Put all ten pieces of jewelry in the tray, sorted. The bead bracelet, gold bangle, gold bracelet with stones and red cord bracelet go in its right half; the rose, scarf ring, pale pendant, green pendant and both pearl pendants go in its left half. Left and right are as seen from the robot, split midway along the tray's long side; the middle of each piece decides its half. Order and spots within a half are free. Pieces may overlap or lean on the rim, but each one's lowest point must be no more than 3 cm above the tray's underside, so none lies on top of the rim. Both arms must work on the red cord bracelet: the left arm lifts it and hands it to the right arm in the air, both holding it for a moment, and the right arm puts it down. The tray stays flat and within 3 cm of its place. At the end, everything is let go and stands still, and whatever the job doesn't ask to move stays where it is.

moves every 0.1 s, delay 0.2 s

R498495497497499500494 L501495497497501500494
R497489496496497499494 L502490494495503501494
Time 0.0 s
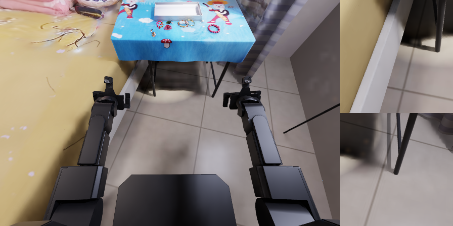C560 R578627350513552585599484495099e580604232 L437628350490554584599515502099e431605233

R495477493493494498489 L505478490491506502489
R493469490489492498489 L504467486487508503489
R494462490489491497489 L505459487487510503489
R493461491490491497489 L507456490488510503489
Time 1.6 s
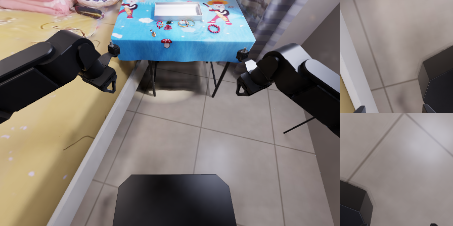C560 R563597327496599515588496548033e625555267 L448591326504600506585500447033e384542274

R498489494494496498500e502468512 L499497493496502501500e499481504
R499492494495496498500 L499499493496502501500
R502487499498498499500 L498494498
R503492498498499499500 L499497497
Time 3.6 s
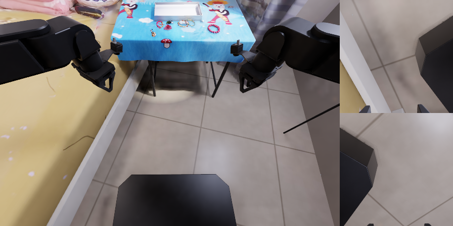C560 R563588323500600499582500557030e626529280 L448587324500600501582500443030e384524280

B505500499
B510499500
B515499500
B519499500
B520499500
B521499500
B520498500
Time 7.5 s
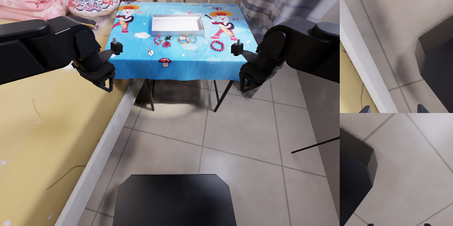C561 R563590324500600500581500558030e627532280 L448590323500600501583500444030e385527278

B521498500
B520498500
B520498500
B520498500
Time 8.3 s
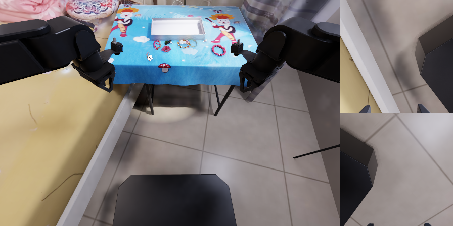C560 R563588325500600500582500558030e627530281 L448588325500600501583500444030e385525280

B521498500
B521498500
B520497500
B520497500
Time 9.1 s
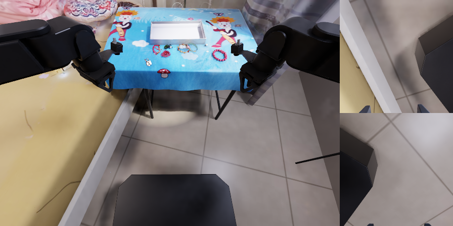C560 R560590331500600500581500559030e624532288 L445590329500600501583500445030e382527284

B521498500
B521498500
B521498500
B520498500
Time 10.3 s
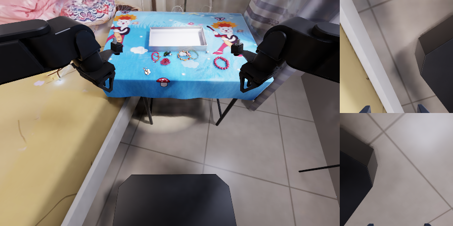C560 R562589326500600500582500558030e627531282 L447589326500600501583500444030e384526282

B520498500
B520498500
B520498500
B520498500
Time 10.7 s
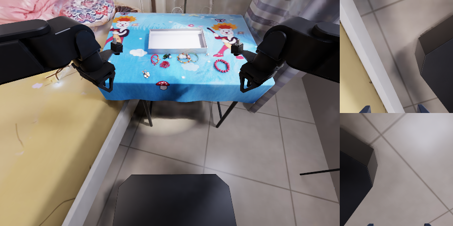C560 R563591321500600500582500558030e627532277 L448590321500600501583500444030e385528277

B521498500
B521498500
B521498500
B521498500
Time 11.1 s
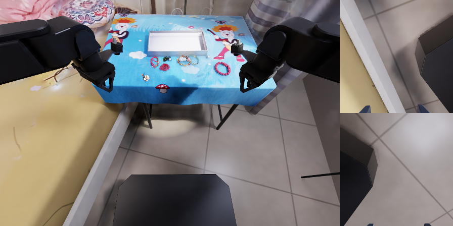C560 R563591327500600500581500558030e628533284 L448591326500600501583500444030e386528281

B520498500
B520498500
B520498500
B520498500
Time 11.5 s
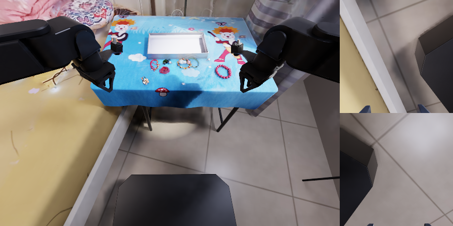C559 R562584327500600500582500557030e625526283 L447584327500600501582500443030e383521283

B520497500
B521497500
B521497500
B521498500
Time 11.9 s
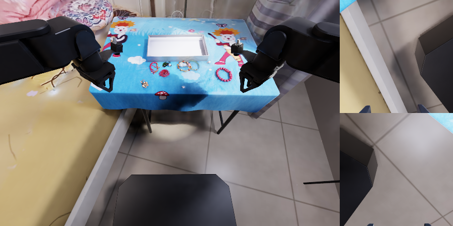C560 R565590324500600500582500558030e629532280 L450590324500600501583500444030e387527280

B521498500
B520498500
B520498500
B520498500
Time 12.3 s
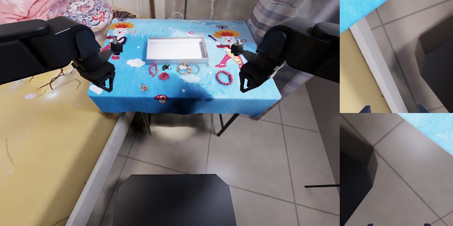C560 R568590331500600500582500558030e632532286 L453590331500600501583500444030e389527286

B520498500
B520498500
B521498500
B521498500
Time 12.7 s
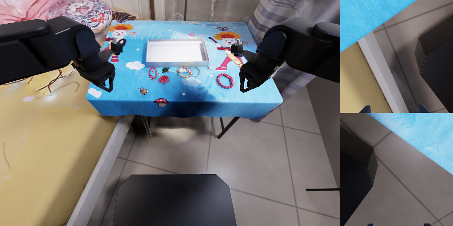C560 R561594326500600500582500558030e625536282 L446594325500600501583500444030e383531281

B521498500
B521498500
B520498500
B520497500
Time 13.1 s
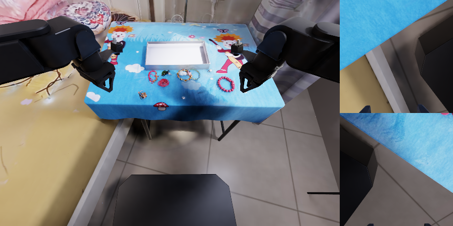C560 R566590327500600500581500558030e630532284 L451590326500600501583500444030e388527281

B520497500
B520497500
B521498500
B521498500
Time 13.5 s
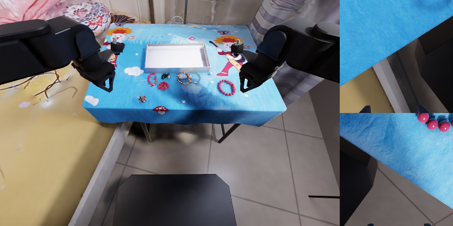C559 R563591328500600500581500558030e627532284 L448590327500600501583500444030e385528282

B521498500
B521498500
B520498500
B520498500
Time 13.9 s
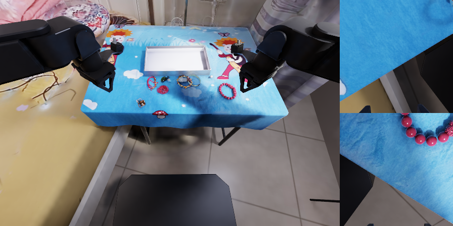C560 R559587322500600500582500557030e623529277 L444587322500600501582500443030e381524278

B520498500
B520498500
B520498500
B520498500
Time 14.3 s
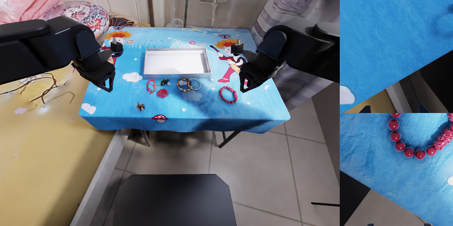C560 R567588321500600500581500558030e631529278 L452587321500600501583500444030e389524276

B521498500
B521498500
B521497500
B521497500
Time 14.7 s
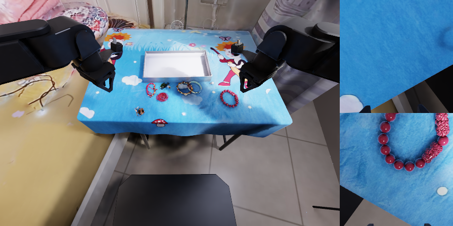C560 R564592326500600500582500558030e628534282 L449592327500600501583500444030e386529282

B520497500
B520498500
B520498500
B515498499
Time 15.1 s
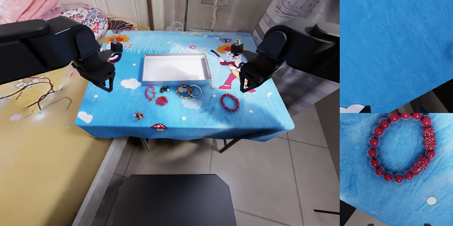C560 R564590325500600500583500556030e627532279 L449590327500600501582500442030e385527283

B511498500
B506499500
hold
hold
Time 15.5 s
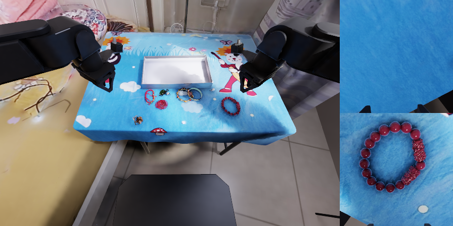C561 R563589324500600500582500558030e627531280 L448589324500600501583500444030e385526280

hold
L504500498499501500530
L507501496499502500530
L518503490500504500519
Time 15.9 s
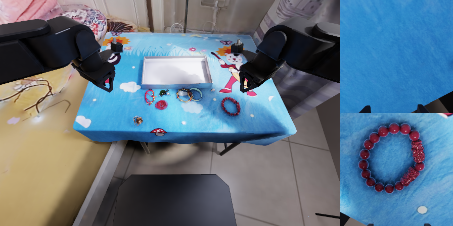C561 R563589324500600500582500558030e627531280 L448589324500600501583500444041e385526280

L529505484500506500500e515490518
L538507479500509500500e520489524
L535504480499509501500
L528503486500507499500
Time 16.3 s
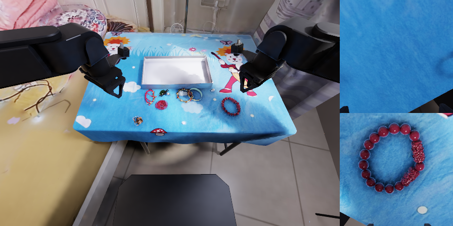C561 R563589324500600500582500558030e627531280 L456592319499600499581500441059e389525284

L522506487500506500500
L518507489501505500500e516489516
L519509488500506500500e518487517
L510501492500505502500
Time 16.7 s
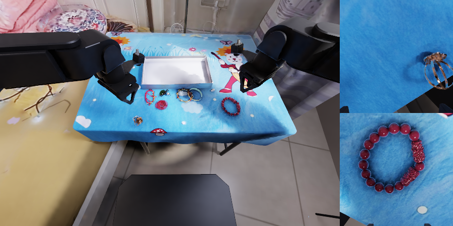C561 R563589324500600500582500558030e627531280 L466594315502600501577499436059e394524290

L509501497501504500500
L508504496500504500500
L508506495500504500500e511492509
L508505497501504500500e511490509
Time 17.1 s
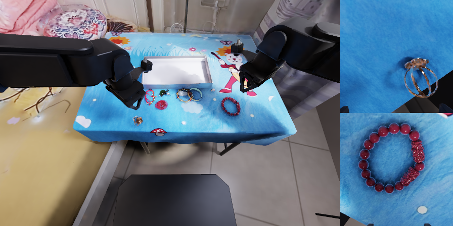C561 R563589324500600500582500558030e627531280 L469595313500600499574499433059e399522294

L504502497500503501500
L505503499501503500500
L505505498
L504505498
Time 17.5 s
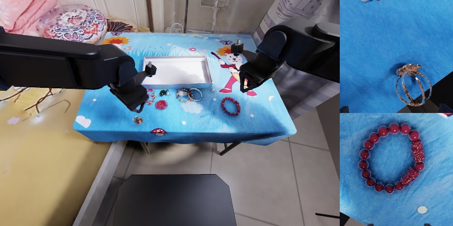C561 R563589324500600500582500558030e627531280 L470597312500600500572500431059e401521296

L502503499e506495504
L501503499e504495503
hold
L502497502
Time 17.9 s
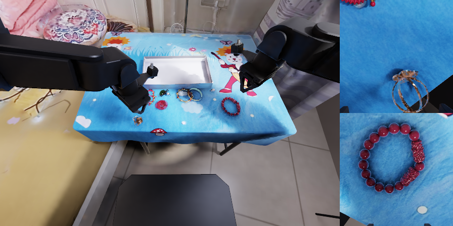C561 R563589324500600500582500558030e627531280 L471599311500600500571500430059e402521297

L502497502
L502497502
L502498501
L502498501
L501499501
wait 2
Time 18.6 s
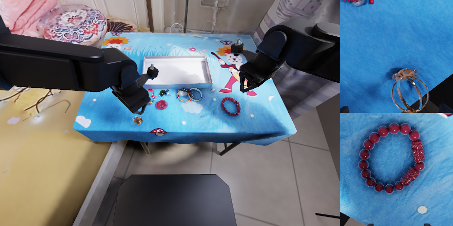C561 R563589324500600500582500558030e627531280 L471599312500600500571500429059e403520297

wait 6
L500502496
L501505492
L501513485499502500500
L502520478
L501527481
L501528486
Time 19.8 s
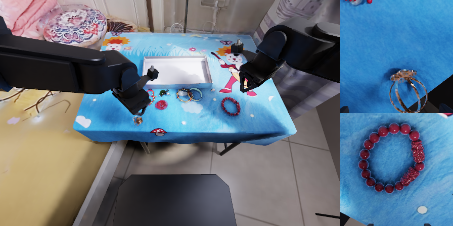C561 R563589324500600500582500558030e627531280 L471602310500600501571501430059e403522297

L501523494
L499519497
L498517500
L498515500
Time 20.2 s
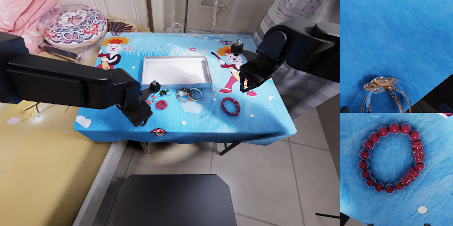C561 R563589324500600500582500558030e627531280 L472610305501600499569499428059e405527298

L498514499
L499511499
L498510500
L499511500
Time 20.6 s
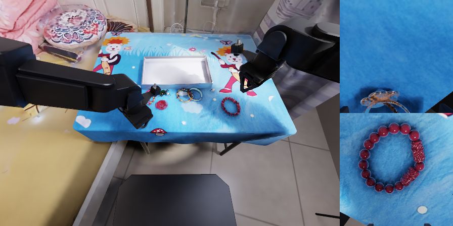C561 R563589324500600500582500558030e627531280 L472613305501600499570499428059e405529298

L498511499
L498511499
L499508500501500501494
L498506500501499501494
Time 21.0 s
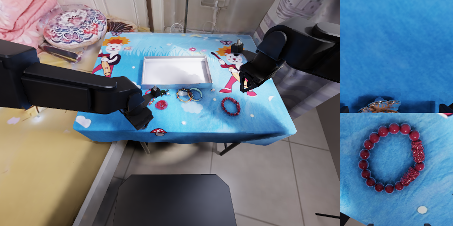C561 R563589324500600500582500558030e627531280 L472615306501600499569499428059e406530298

L499505498500500500489
L499504498499500500489
L498504498499500500489
L498504498499499500489
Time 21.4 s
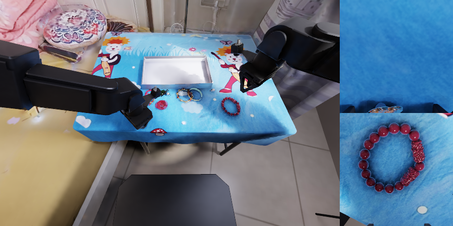C561 R563589324500600500582500558030e627531280 L472616306501600500569500428044e406531299

L498504499500499501489
L497504499500499501489
L498504498499499500489
L499504498499500500494
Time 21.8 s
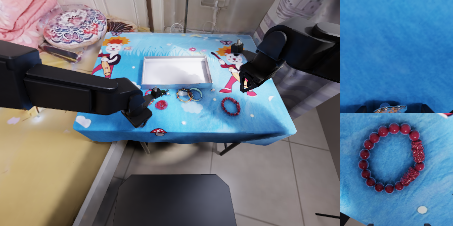C561 R563589324500600500582500558030e627531280 L472616306501600500569500428035e406531299

L498504498500499500494
L498504499500499500494
L498504498499500500505
L498504498
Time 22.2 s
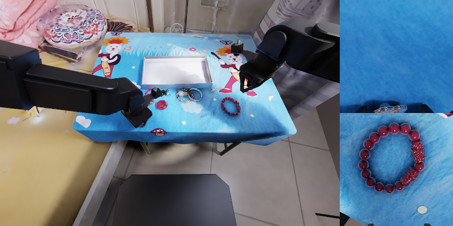C561 R563589324500600500582500558030e627531280 L472616306501600501569500428035e406531299

L497504499
L497504499
L497504499
L498504499
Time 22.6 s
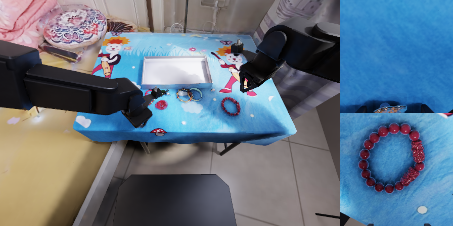C561 R563589324500600500582500558030e627531280 L473616306501600500569499428035e406530298

L498504499
L498504499
L498504498
L498504499
L498498498
L498493499
L499479499
L499466500
L502461504
L504465506
L503474510
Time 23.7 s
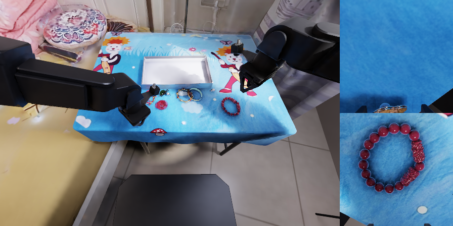C561 R563589324500600500582500558030e627531280 L472608306499600499570500428035e405527298

L503477516
L504481527
L505485534
L506490542502497500500
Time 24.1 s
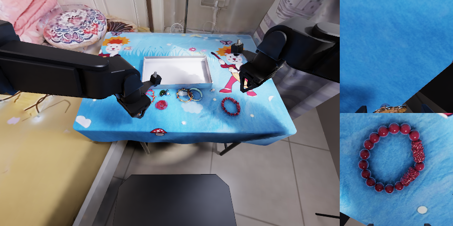C561 R563589324500600500582500558030e627531280 L473601310500600498568498427035e405521299

L509493544
L506495538
L505495538
L506494540
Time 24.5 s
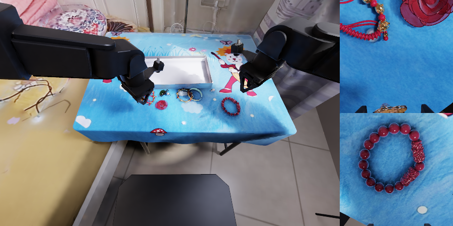C561 R563589324500600500582500558030e627531280 L475600323500600499569499428035e408520301

L508494545
L505493534
L504494533
L506494535e520491509
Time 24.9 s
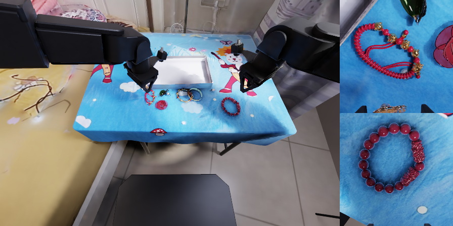C561 R563589324500600500582500558030e627531280 L477600336500600499569499428035e414519304

L508493544e526491512
L503492535503499501500
L501497533502498501500
L504498534
